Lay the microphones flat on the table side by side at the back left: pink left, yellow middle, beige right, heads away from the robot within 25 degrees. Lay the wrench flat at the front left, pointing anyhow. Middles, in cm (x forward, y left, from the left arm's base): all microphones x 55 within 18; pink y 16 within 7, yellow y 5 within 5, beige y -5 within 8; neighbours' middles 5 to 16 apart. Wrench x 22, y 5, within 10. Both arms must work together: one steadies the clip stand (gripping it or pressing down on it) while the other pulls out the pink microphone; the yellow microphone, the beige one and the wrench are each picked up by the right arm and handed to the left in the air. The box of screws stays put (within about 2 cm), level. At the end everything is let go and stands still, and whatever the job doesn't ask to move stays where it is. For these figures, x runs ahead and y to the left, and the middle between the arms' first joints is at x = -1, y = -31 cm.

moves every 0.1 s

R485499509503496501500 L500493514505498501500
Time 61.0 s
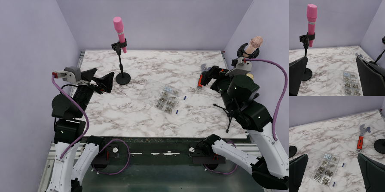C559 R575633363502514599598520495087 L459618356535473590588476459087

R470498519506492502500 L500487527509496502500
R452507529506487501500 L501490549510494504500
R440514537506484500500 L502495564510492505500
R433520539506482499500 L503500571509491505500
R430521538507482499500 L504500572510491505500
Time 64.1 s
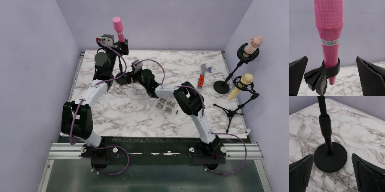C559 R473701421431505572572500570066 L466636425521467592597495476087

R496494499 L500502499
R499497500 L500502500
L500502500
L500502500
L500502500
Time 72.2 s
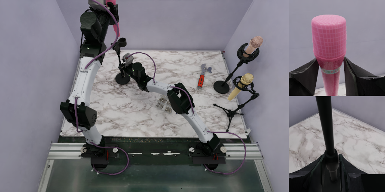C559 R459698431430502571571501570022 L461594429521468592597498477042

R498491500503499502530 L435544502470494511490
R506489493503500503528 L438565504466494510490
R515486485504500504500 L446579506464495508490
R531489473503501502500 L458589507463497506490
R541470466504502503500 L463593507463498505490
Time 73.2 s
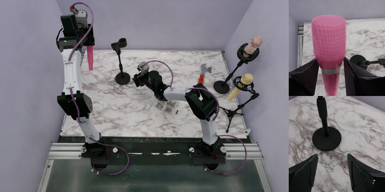C559 R489696411435515575575497566052 L424646432505547588600500494042

R586436505508519501510 L467578494471498502490
R585445500506519499514 L466579493471497502490
R584449497505519498507 L466579491471497502490
R584450496506519498511 L465578490472497502490
R586452495506519498507 L464578489473496503490
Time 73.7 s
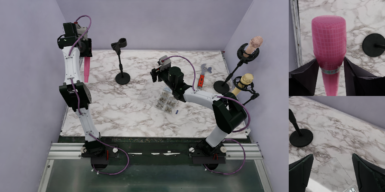C559 R516681409450512586585493551068 L414674431502573568600499497042

R587455493506519497511 L464577490475496503490
R587457492505519497507 L464576491476496503490
R585459489505519497511 L467574494480497503490
R584460488505519497507 L469573496482497503490
R584464485505519497507 L475565496487498502490
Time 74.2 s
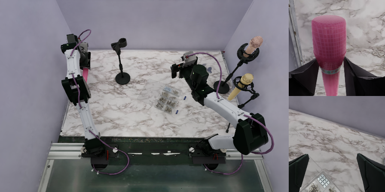C559 R550663405471507596595487529084 L402706430498590543600501502042

R584465484505519497500 L480557498491498502490
R583466482505519497500 L487545498495499501490
R580465481505519497500 L491540497
R578466479505519497500 L494537495498500501490
R576465478505518497500 L495535493498500500490
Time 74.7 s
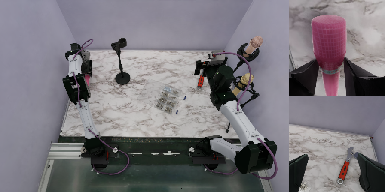C559 R583651398498501600599483502086 L400724428498594534600501502042

R575461478506518497500 L494523495499500501490
R575454477508518497500 L494516497
R574446477510518496500 L494510497
R574441477512519496500 L494508496
R571442485511518495500 L495505495
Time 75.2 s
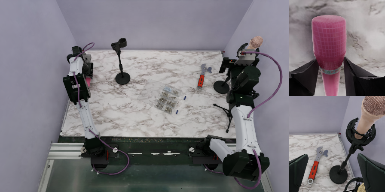C559 R611642391523497597595481477086 L400728428498594534600501502042

R568445493510517495500 L495505495
R550459511507510496500 L495505495
R534471523504505498500 L495505495
R515480520504501498500 L495505495
R504475510506499497500 L495505495
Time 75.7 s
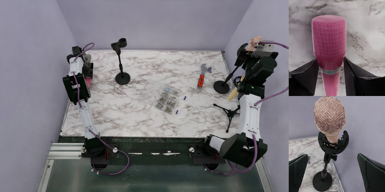C559 R632636395538497592590480462086 L400728428498594535600501502042

R500469499508500496500 L495505495
R499466496509500496500 L495505495
R500466496509500496500 L495505495
R500468496509500496500 L495505495
R500471496508500497500 L495504495
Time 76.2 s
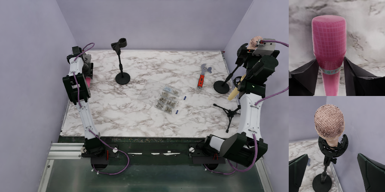C559 R632632395538493592590479462086 L400728428498594535600501502042

R500480497506500498500 L495505495
R500489498504500499500 L496505495
R500496499 L496505495
L496505495
R500504500 L496504495
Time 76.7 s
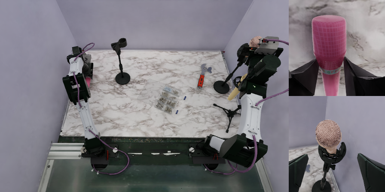C559 R631627394537488592590479461086 L400728428498593536600502502042

R500505500 L496504495
R500505500 L496504495
R500505500 L496504495
R500505501 L496504495
R501505501 L496504495
R501505501 L496505495
R501505501 L496504495
R500505501 L496504495
R500505501 L496504495
R501505501 L497504495
R501504501 L497504495
R500502500 L497504495
R500502500 L497504495
L497504495
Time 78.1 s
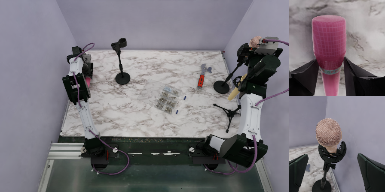C559 R631628394537488592590480461086 L400728428498593536600502502042

R503500508 L497504495
R505497516500501501500 L497504495
R507495527 L497504495497499500521
R509489534501501502500 L497504495497499499521
R507482530 L498505490495499499520
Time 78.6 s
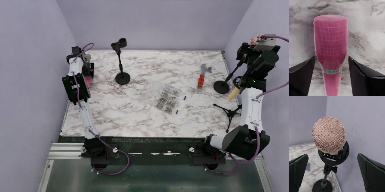C559 R634632401537493593590480462086 L399728428498593536600502502059

R504478524504501500500 L502506486493499498500
R502479513504501499500 L505496488494500498500
R501480506504501499500 L507484491495501498500
R500483502504501499492 L506473499498501499500
R500485501504501499492 L502463508502501500500
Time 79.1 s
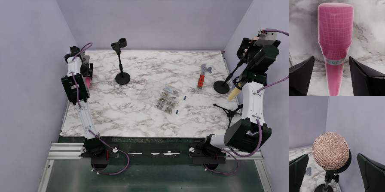C559 R635630406537493593591481462085 L398726424498595531600501503061

R500486501503501499490 L502471509503501500500
R500486501503501499495 L504486503
R500487501503501499500 L506500496497501498500
R500492501 L507502496496500498500
R500498501 L506501498
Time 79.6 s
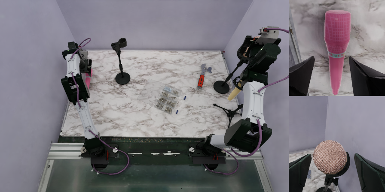C559 R635626406537490592590482461075 L397719427497594535600503503061

L506501499
R500500501500501500495 L505500500
R500499500500500500495 L504498501
L504496502
L503497503
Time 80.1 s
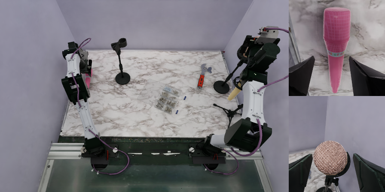C559 R635626407538490592590482461071 L397719426497594533600502503061

L503500502
L502501501
R500500499500500500495 L502501501
R500500499500500500495 L502501501
L502501501
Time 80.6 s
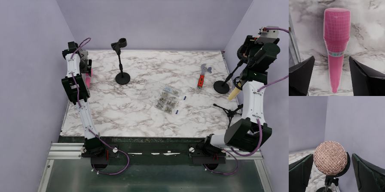C559 R635626407538490592590482461067 L397719427497594533600502503061

hold
hold
hold
R500500500500500500480
R500500500500500500480
R500501500500500500485
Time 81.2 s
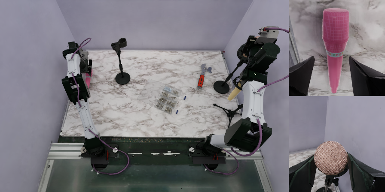C559 R635626407538490592590482461051 L398719427497594533600502503061

hold
hold
hold
R500501500500500500460
hold
hold
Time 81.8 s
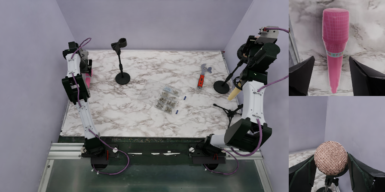C559 R635626407538490592590482461051 L398719427497594533600502503061

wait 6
R497499495498500501490 L510487499505504498500
R495497491495501501490 L520474498509507496500
R490486486495501501490 L536458489513511495500
R486475481495501501490 L547435485518513495500
R483465477496501501490 L556419482523515495500
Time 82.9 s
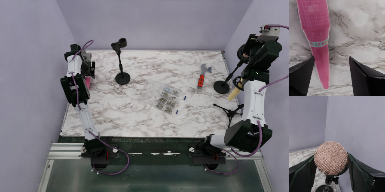C559 R633623405538492592590482461051 L408715420506593536600495497061

R481461474 L559415482526516495500
R481462474 L560425478525517494500
R482465475497501500490 L560438473523516494500
R483468476496501501490 L560448470522516493506
R483471477496501502490 L561450469522516493506
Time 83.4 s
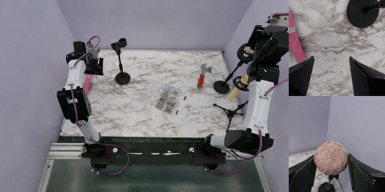C559 R627608398538492592591482462051 L428692411519581555597491479063

R473474478496497505490 L562447469524516493509
R464479480496493508490 L562444470525516493505
R446495485494486513490 L563446469526516492507
R434508488492481516490 L562448468526515492500
R425524492489476519490 L561450467526515491507
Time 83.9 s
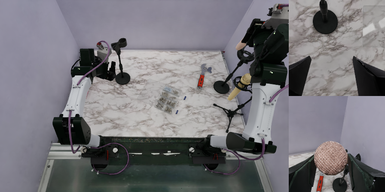C559 R612598392527494596596489472051 L451674397538562569590493457074

R421529491488474520490 L560450466526515491505
R420527489488474520490 L559449466527516490500
R418526488489473521490 L558448466528516490500
R418528489488472521490 L558449465528516489500
R419531490487472521490 L557449464528516488500
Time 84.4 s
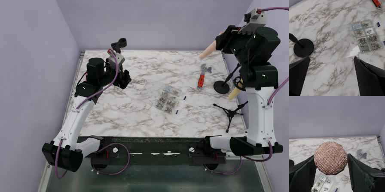C559 R579608390490510599599513508051 L478656379563533571575501434079

R419533490485473520490 L554457468526515489500
R417533490485472520490 L550465473524513489500
R417530489485473520490 L542479483517510492500
R417530491484473520490 L535491490512507494500
R417527492485473519490 L519494499508502496500
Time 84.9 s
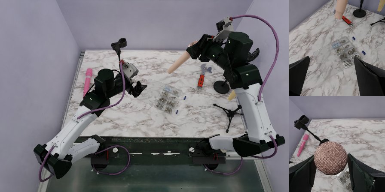C559 R552619387459520589587536533051 L497648367579513559559509419079

R417525493485474519490 L507496505506498497500
R423525492486476516490 L499497509504496498500
R429523491487478515490 L497498508503496498500
R443519492490482511490 L498499507502496498500
R454516493492486508490 L497501507502496499500
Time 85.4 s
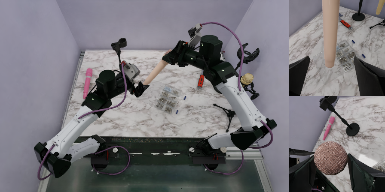C559 R524631385431526568567558546051 L500647367580509559558511419079

R471507495495491506490 L497501506501497499500
R483502496498494504490 L498500504
R491499497499496503490 L499499502
R493499498500497502490
R494501498
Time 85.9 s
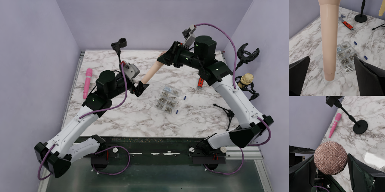C559 R519632384428525564563562547051 L499647368579508561560512421079

R495501498
R495502498
R496502499
R497502499
R498502500
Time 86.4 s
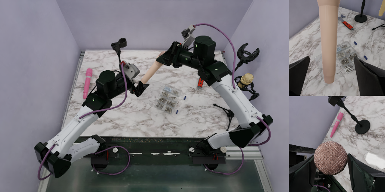C559 R518632384426524563561563548051 L499647368579508561560512421079

hold
hold
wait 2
L507499508500499501500
L513498516501498501500
L523497523501499502500
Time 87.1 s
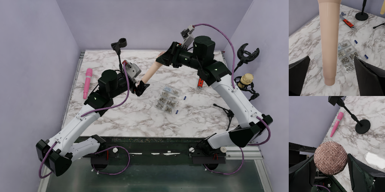C559 R517632384426525562561563548051 L500649369579510561560511421079

L529487526503499501500
L528477522505500500500
L523468518508500498500
L513467510508500497494
L506470505508500497495
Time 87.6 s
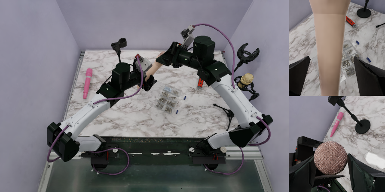C559 R517632384426525562561563548051 L510653378578517560560509420078

L503474501507500497500
L502475500507501497500
L502475500507501497500
L503475500507501497500
L502477500507500497493
